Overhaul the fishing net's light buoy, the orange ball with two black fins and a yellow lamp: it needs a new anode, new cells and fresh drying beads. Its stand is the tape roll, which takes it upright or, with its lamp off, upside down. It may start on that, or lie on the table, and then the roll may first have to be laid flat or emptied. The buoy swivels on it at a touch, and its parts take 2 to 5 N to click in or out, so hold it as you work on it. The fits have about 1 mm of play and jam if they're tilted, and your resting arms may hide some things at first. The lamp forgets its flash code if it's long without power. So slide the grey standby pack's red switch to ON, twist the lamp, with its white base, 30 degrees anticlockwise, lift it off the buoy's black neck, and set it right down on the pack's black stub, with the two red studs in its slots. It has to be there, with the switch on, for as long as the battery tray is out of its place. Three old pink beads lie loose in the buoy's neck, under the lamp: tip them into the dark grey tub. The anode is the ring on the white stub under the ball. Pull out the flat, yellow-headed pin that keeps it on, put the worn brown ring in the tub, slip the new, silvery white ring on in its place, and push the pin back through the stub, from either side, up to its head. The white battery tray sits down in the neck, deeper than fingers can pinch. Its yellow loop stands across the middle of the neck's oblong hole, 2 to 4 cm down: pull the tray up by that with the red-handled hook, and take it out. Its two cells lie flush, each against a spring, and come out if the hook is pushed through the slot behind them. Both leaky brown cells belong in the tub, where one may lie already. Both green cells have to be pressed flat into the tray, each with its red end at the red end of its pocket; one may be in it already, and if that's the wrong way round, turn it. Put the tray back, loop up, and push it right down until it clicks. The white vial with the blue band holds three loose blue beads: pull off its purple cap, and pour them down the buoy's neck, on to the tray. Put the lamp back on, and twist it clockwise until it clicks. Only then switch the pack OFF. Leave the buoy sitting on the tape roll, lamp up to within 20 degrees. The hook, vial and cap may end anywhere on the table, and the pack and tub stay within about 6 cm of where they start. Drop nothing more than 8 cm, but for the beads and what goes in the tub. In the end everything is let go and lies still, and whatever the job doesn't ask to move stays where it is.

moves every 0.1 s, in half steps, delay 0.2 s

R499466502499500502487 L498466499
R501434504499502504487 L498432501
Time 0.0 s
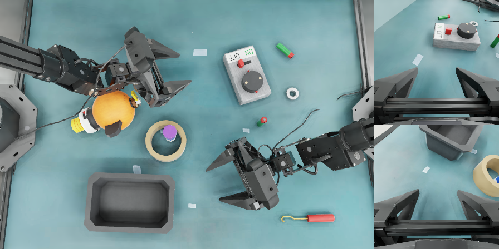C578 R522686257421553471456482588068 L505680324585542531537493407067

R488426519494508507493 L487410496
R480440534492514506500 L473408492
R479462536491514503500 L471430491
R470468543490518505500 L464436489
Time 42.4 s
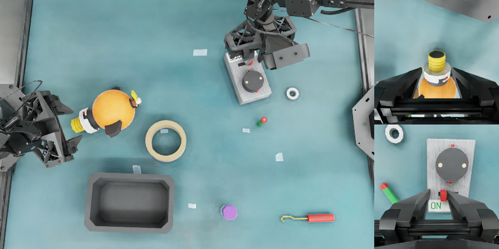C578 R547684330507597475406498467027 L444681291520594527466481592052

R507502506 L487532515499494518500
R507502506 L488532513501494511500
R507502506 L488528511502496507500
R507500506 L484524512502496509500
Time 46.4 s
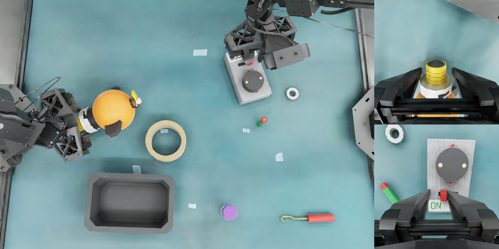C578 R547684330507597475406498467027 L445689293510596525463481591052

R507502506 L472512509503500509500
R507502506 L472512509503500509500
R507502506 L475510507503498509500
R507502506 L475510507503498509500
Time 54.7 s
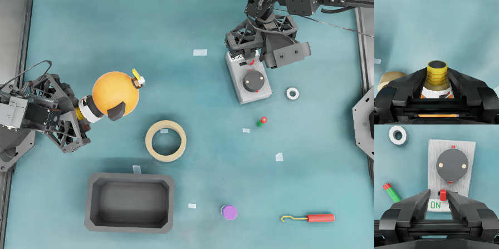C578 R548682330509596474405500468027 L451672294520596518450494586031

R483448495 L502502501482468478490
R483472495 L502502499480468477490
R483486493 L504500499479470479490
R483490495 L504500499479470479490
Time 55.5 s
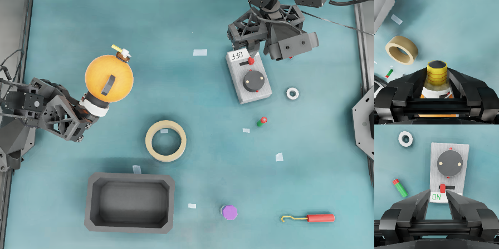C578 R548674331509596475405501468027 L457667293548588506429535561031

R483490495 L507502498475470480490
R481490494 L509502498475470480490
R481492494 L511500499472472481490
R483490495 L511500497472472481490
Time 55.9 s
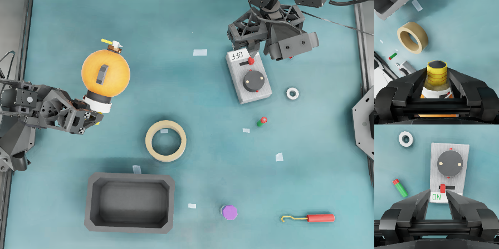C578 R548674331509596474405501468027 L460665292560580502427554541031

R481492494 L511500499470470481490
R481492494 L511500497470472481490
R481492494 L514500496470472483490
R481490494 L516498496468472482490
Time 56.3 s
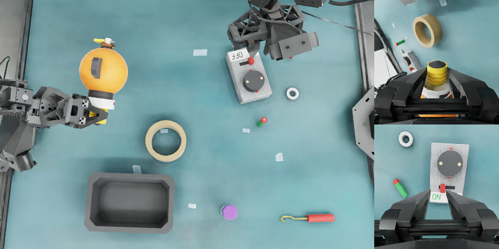C578 R548674331509596474405501468027 L463662291571570500431570519031

R483492495 L511504493467474486490
R486494492 L508510488465476490490
R490496493 L507510490473482492490
R492496493 L508506494484490491490
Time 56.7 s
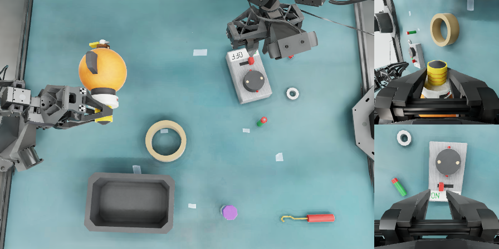C578 R547674331508596475405500468027 L467659291579561500439579492031

R492496493 L507502498492492493490
R492496493 L504504499493492494490
R492496493 L504506499493492496490
R492496493 L504504499493492496490
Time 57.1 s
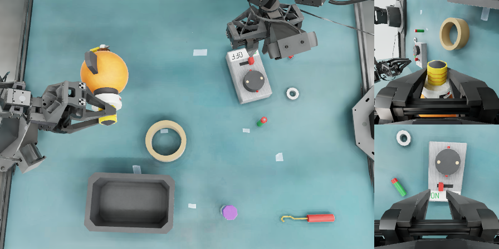C578 R547674331508596475405500468027 L469657291584554499446583483031

R492498493 L502508499494492498490
R495498496 L500512500496494501490
L496516499497496503490
L495518496498496506490
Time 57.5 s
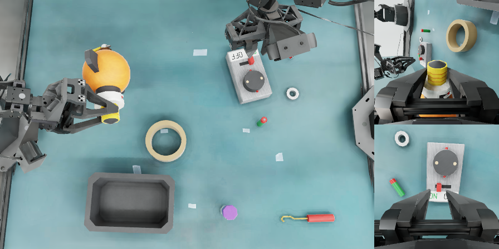C578 R546673330508596475405499468027 L470655291586550500451584479031

L495518496498498506490
L493518496498498506490
L493518496
L493518496
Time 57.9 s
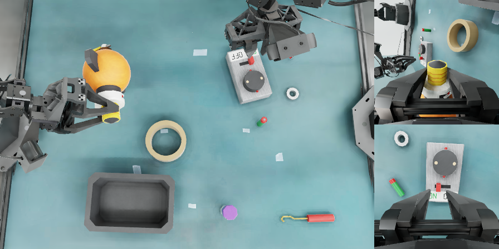C578 R546673330507597475405499468027 L471655291586550500451585479031

L495518496498498506490
L495518496498498506490
L495518496496498505490
L495518496496498505490
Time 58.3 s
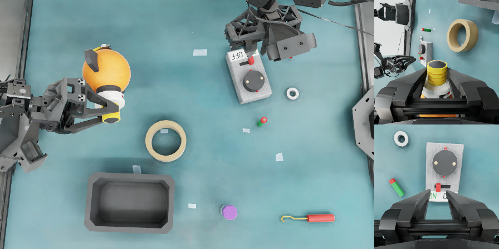C578 R546673330507597475405499468027 L471655291587550501451585479031

L492518498
L492516498
L494518498
L495518496
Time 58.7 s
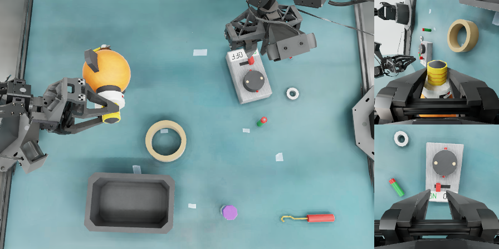C578 R546673330507597475405499468027 L471655291587550501451584478031

L494518498
L494518498
L495516496
L492518498
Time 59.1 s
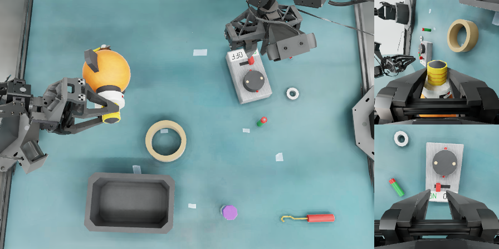C578 R546673330507597475405499468027 L471655291587550501451584478031

L493518496
L495518496
L495516496
L494516498
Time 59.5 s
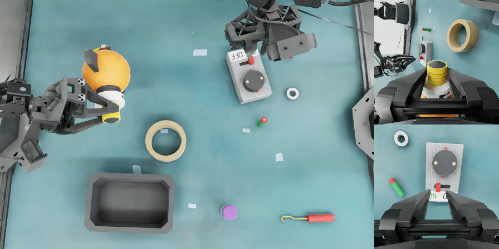C578 R546673330507597475405499468027 L471655291586550501451584478031

L494516498
L494516498
L500516494485492502490
L505514489472484496490
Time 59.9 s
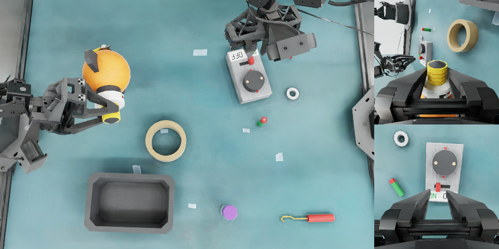C578 R546673330507597475405499468027 L471655291586550501451584478031

L512508487465480492490
L515506490464480487490
L519502491467480486490
L519500491469482487490
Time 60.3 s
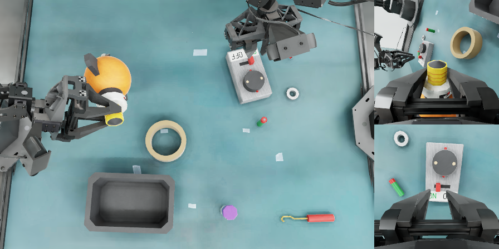C578 R546673330507597475405499468027 L473654290590544502461581456031

L517498491469482487490
L519496493467480486490
L523492492467480484490
L525488493466478482490
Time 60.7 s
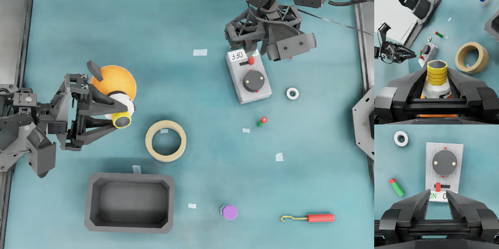C578 R546673330507597475405499468027 L477652289593535505476573436031

L528484491466478480490
L528482491466478480490
L528482491468480480490
L528482491469480478490
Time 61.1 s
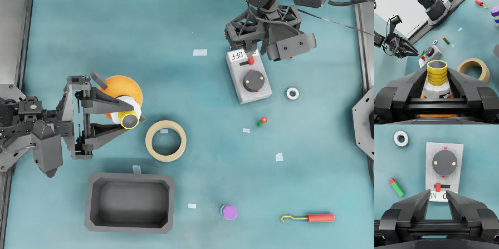C578 R546673330507597475405499468027 L481649288596525512494560420031

L529482492471478477490
L528482490471478477490
L528482491472478475490
L526482491472478475490
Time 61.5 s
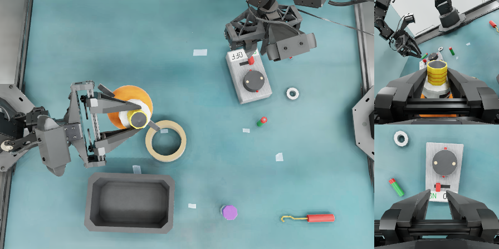C578 R546673330507597475405499468027 L486645287597515521513543411031

L525484493476478474490
L524484490476480474490
L523488492479480473490
L521490492481480473490
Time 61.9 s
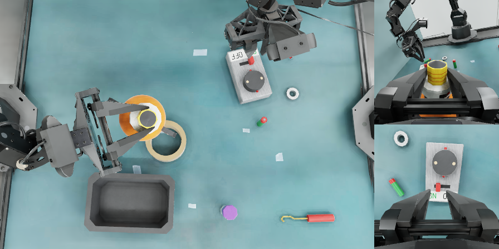C578 R546673330507597475405499468027 L491642286594504534532524408031

L519494491483480474490
L517496492483482474490
L511504493491490483490
L506512495496494493490
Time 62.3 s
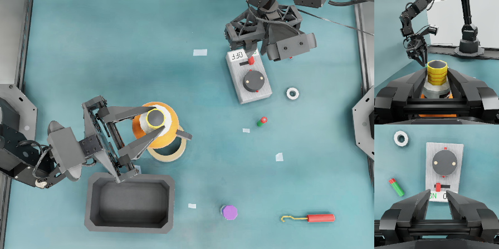C578 R546673330507597475405499468027 L494640285589494546546506411031

L501516496
L501518496499500498490
L500516494
L499508496
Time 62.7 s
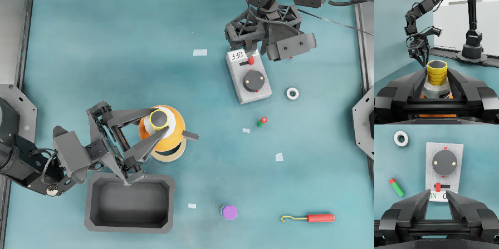C578 R546673330507597475405499468027 L495643285587492549549502413031

L500504494
L500500494
L500502494
L500500494
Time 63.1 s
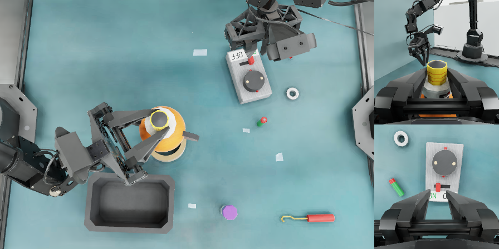C578 R546673330507597475405499468027 L495643285587491549549501413031

L499500496
L500502494
L500502494
L499500496
L499500496
L499500496
L500500494
L499500496
L499502496
L499502496
L499502496
L499500496
L499500496
L499500496
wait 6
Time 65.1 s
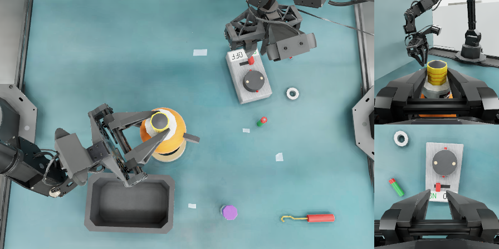C578 R546673330507597475405499468027 L495643284587491548549501413031

L499506496
L500510494499500502490
L502514492
L501514496
L503516497
L502514499499498502490
